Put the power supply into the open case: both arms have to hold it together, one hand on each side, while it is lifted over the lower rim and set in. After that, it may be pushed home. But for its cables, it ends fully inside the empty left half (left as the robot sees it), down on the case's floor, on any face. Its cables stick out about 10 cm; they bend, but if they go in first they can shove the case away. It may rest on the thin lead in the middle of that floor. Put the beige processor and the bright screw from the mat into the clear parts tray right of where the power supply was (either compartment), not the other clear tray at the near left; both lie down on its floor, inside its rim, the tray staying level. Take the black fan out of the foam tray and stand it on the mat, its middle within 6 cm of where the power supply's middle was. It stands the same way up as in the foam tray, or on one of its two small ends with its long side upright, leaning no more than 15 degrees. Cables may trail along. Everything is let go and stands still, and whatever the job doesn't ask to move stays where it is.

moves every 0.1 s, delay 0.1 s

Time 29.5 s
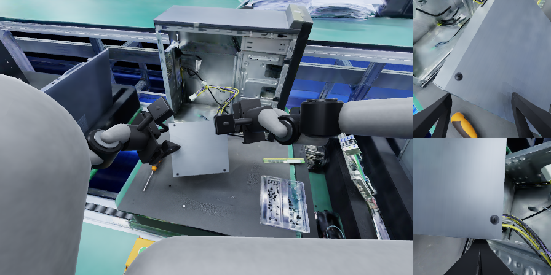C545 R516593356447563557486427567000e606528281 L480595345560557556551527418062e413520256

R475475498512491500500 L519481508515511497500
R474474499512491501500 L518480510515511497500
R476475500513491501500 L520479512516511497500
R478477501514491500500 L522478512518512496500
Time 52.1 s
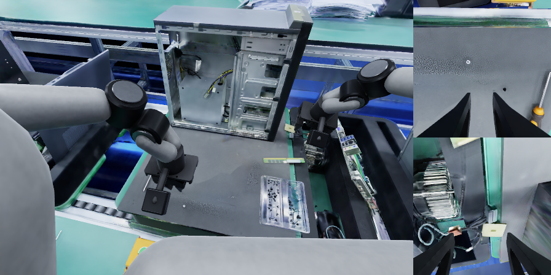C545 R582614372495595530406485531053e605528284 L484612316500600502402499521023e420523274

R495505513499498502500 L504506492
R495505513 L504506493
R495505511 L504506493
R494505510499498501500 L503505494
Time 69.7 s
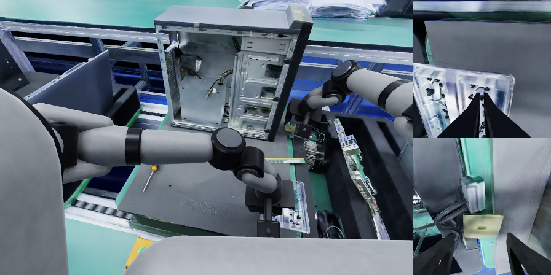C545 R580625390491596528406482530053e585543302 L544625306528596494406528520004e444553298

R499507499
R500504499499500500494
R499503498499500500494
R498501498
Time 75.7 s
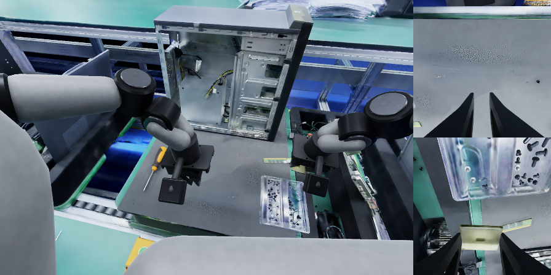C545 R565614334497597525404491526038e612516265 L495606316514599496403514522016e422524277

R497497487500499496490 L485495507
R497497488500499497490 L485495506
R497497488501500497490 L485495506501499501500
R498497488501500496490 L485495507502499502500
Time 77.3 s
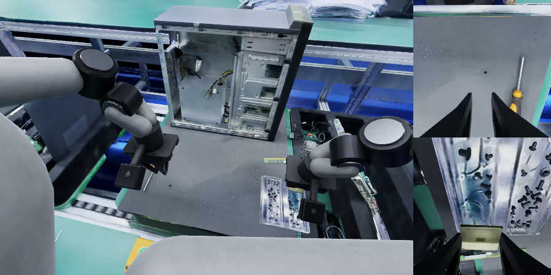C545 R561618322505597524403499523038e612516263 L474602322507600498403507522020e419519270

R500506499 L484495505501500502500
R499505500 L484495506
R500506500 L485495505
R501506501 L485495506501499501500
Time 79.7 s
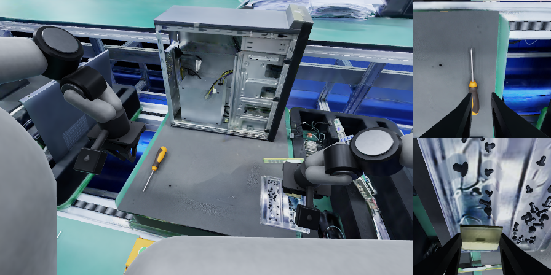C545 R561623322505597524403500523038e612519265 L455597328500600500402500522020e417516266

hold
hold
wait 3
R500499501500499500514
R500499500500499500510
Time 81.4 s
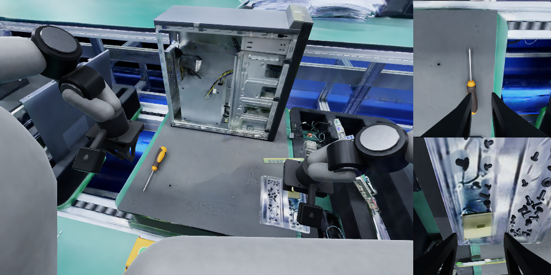C545 R561620321504597524403499523047e612517263 L454597328501600500402501522020e417516266

R504482499499500499500
R504482499
R504486500
R507492496498500499509
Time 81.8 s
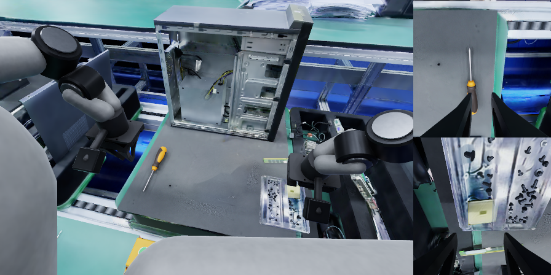C545 R561614321504597524402499522047e613513260 L454597328501600500402501522020e417516266

R510496491497499500509
R514497490497500500506
R514497490497500500500
R512497491496499500500
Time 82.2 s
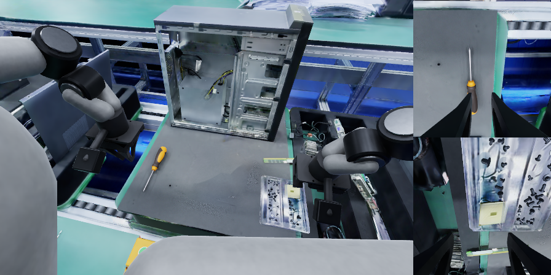C545 R565613318504598520402500521055e613512257 L454597328501600500402501522020e417516266

R512498490496499501500
R513498491497500501500
R510498495
R510499494498500500510
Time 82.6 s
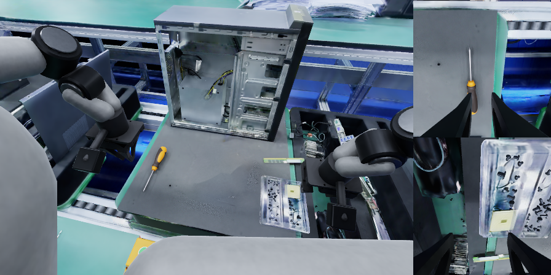C545 R568613314503599516402500519055e613511253 L454597328501600500402501522020e417516266

R511500491497499501510
R515500490496500500506
R515500490496500500500
R514499490497500500500
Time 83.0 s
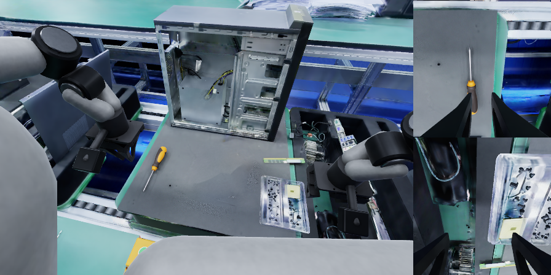C545 R572613311502599511402500518063e614510251 L454597328501600500402501522020e417516266

R514499490497500500500
R514500490497499500500
R511500494
R510502494498500500507
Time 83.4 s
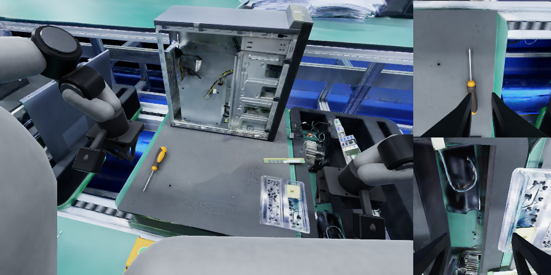C545 R576613307501600507401500517063e614509248 L454597328501600500402501522020e417516266

R511504493497499500507
R513505491497499500505
R511505491497500500500
R509505491497500501500
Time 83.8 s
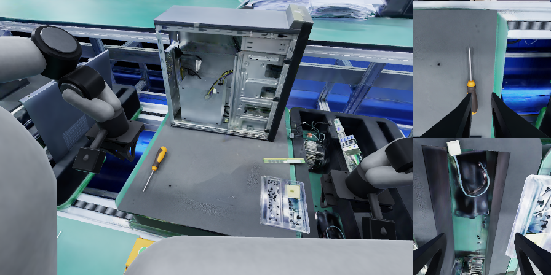C545 R580615305501600505401500515070e614509247 L454597328501600500402501522020e417516266

R509504493
R510504493498500500500
R508504493
R505505495498500500500
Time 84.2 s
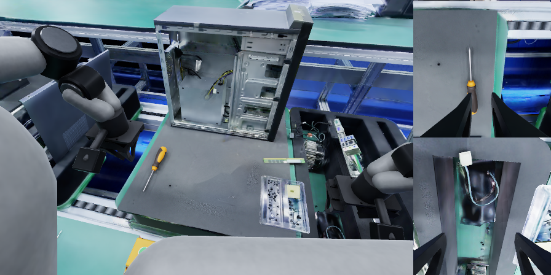C545 R582616303500600502401499515070e614510247 L454597328501600500402501522020e417516266

R503506497
R502506498
R500505499
R500505499
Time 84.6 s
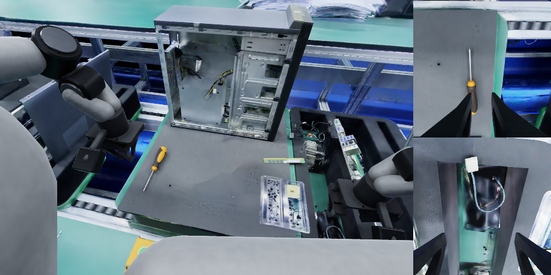C545 R583619301500600500401499515070e614510247 L454597328501600500402501522020e417516266

R501505500
R501505501
R501505500
R501506500
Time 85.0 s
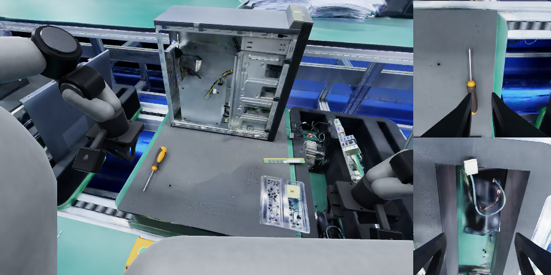C545 R583620301499600500401499515070e614511248 L454597328501600500402501522020e417516266

R501506500
R501505500
R501505500
R501505500
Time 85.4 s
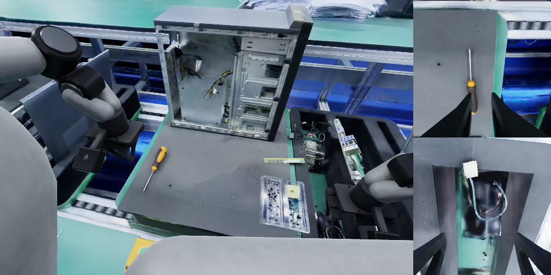C545 R583622301499600500401499515070e615512250 L454597328501600500402501522020e417516266

R501504500
hold
hold
hold
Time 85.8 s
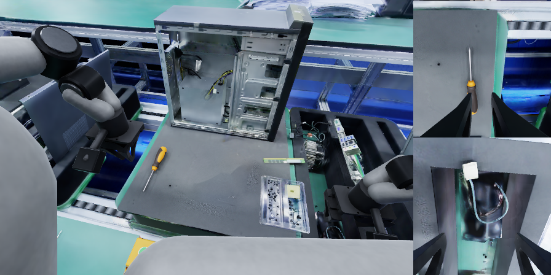C545 R583624301499600500401499515070e615512250 L454597328501600500402501522020e417516266

hold
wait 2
R500505500
R500511500
R499515498
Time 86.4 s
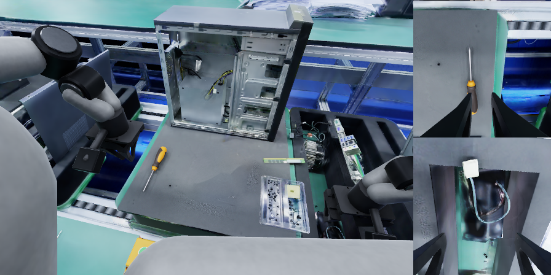C545 R584625301500600501401500515070e615513251 L454597328501600500402501522020e417516266

R499511498
R499510499
R500512500
R499509500
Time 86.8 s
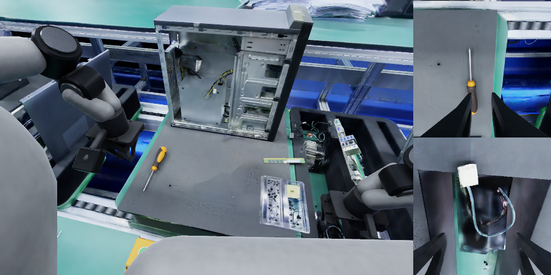C545 R584630301500600501401500515070e615515254 L454597328501600500402501522020e417516266

R499508499
R499508501
R500510500
R500509499
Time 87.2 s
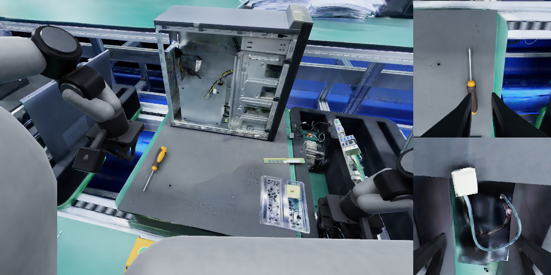C545 R584634301500600500401500515070e615518256 L454597328501600500402501522020e417516266

R500508499
R500508500
R499504500500499500475
R499501500500499500475
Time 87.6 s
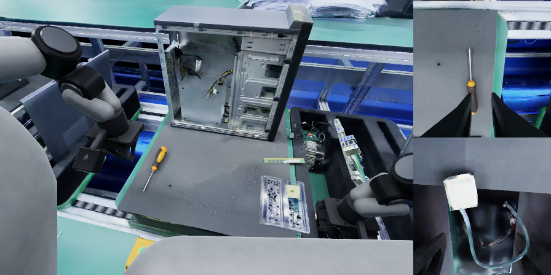C545 R584638301500600500401500515065e615519258 L454597328501600500402501522020e417516266

R500499500500500500486
R500499500500500500488
R500499500500500500488
R500499500500500500488
R500493501
R500487502
R501486502
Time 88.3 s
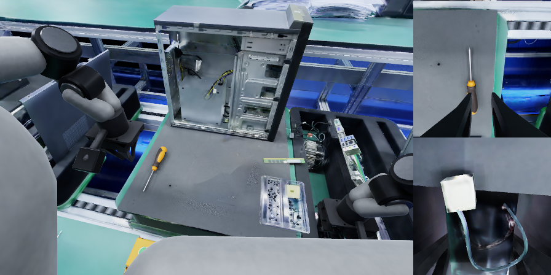C545 R584638301500600500401500514058e615519258 L454597328501600500402501522020e417516266

R500484502
R499483501
R499481501
R501480503
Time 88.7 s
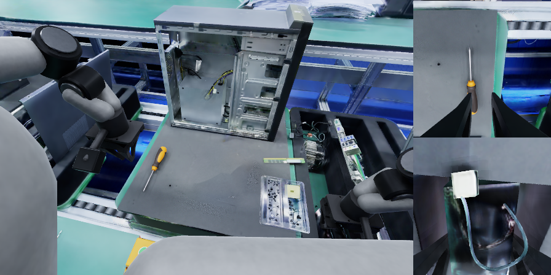C545 R584633301499600500401499514058e615517256 L454597328501600500402501522020e417516266

R500480503
R500483503
R500484501
R500483501
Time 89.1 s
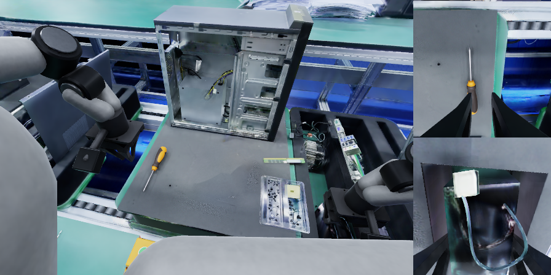C545 R584627302499600500401499515058e615514253 L454597328501600500402501522020e417516266

R499480502
R499480503
R499480501
R499481501
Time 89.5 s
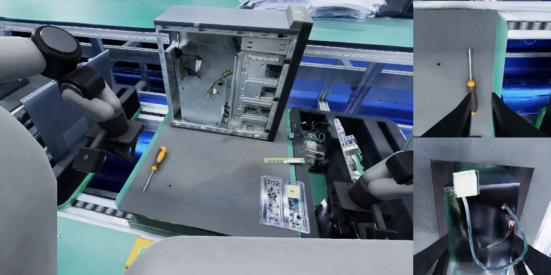C545 R583622302499600500401499515058e614512250 L454597328501600500402501522020e417516266

R499481501
R499482502
R499482501
R500481502
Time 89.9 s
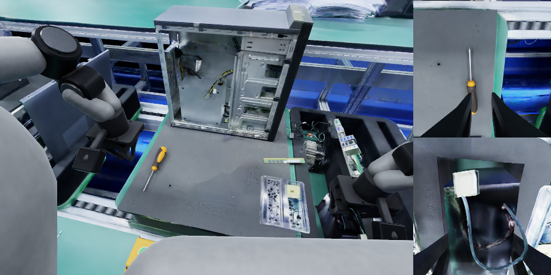C545 R583616303499600500401499515058e614510247 L454597328501600500402501522020e417516266

R499481501
R499480502
R498480501
R499480501
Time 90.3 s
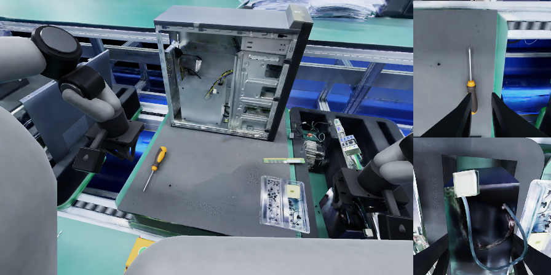C545 R583610303499600500401499515058e614508245 L454597328501600500402501522020e417516266

R499481501
R499483501
R500488501
R500493499
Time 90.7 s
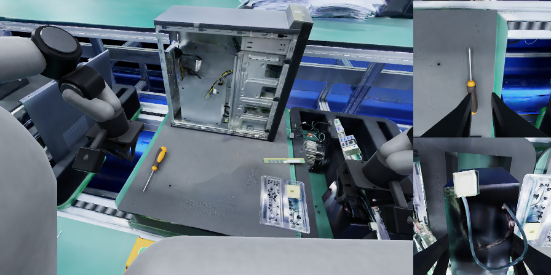C545 R582605304499600500401499515058e613506243 L454597328501600500402501522020e417516266

R499496499
R499496499
R499496499
R499496499
R500497500
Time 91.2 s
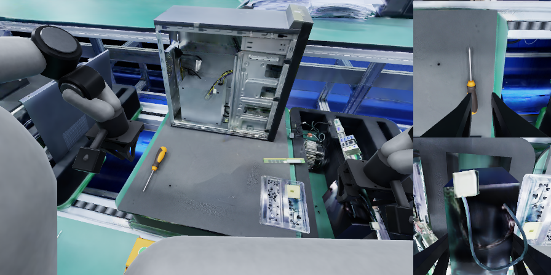C545 R582604304499600500401499515058e613506242 L454597328501600500402501522020e417516266

R500498500
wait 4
R495499503
R489498505
R485499507
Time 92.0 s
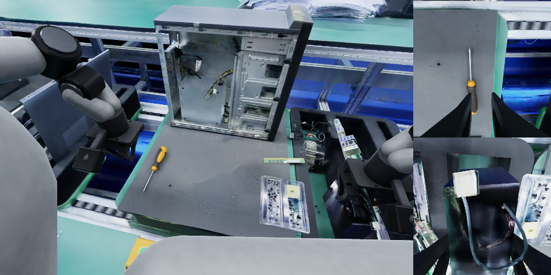C545 R582603304500600499401500515058e613506242 L454597328501600500402501522020e417516266

R483500508
R485500508
R484500507
R484500507
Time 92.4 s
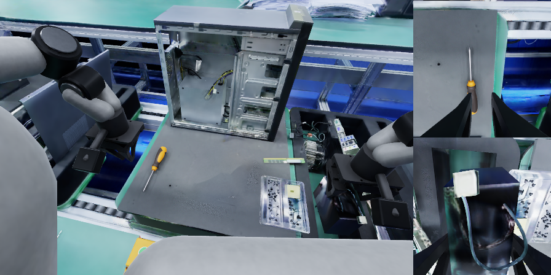C545 R576603306500600500401500515058e613506246 L454597328501600500402501522020e417516266

R486501507500501500490
R486501506
R486501506
R484501507
